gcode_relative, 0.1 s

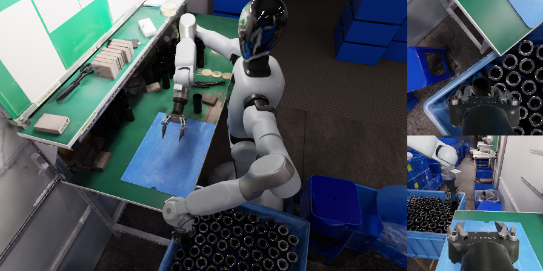R 371 164 191, 25 83 -50, 96 -29 0, 75. L 319 550 -11, 0 0 -100, -86 -52 1, 47. Camera 257 899 1093, -3 -64 -77, -100 5 0

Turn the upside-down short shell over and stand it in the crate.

T1 G91 G1 X0.0 Y0.0 Z0.0 A0.0 B0.0 C0.0 S76.1
T2 G91 G1 X0.2 Y0.8 Z28.6 A0.2 B0.0 C-0.1 S29.9
